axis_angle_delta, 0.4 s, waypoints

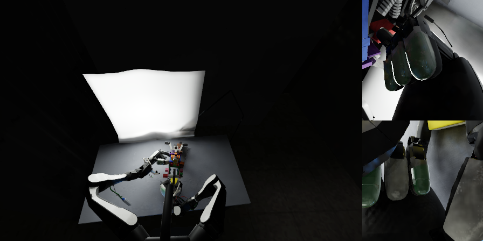R 292 5 17, 44 -22 -87, -45 -89 -1, 48, tips 43 106 67, 48 35 76, 19 76 -1, 32 72 -13, 47 73 -29. L 417 24 173, 6 -99 14, 91 -1 -42, 41, tips 13 -104 67, 19 -39 75, 9 -76 -4, 27 -74 -14, 44 -77 -30. Camera -43 -41 1200, 63 -2 -78, -2 -100 1

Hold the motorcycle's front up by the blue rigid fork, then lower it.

right position: 0.0 0.0 0.0; gripper: 0.0; thumb: 0.0 0.0 0.0
left position: 0.0 -0.8 0.3; rotation: -0.84 0.21 0.50 0.8; gripper: 0.0; thumb: 0.2 1.1 -0.2; index: 0.1 -1.1 -0.4
